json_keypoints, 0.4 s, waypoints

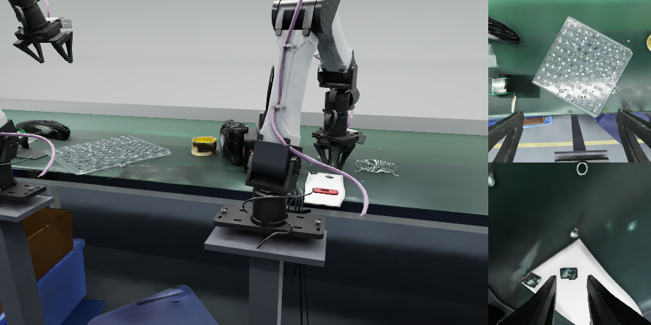R 325 -419 36, 5 -3 -100, -62 -78 -1, 28. L 275 349 300, 46 -2 -89, -1 -100 2, 90. Camera -577 -409 337, 92 23 -32, 25 -97 0
{"right": {"points": [319.1, -415.3, 155.3, 340.0, -399.9, 35.7, 309.8, -437.8, 35.3]}, "left": {"points": [219.9, 351.9, 407.1, 274.0, 294.7, 301.3, 275.3, 404.3, 299.5]}}

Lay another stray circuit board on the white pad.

{"right": {"points": [373.2, -412.3, 201.2, 401.2, -400.9, 82.6, 366.1, -433.6, 80.9]}}
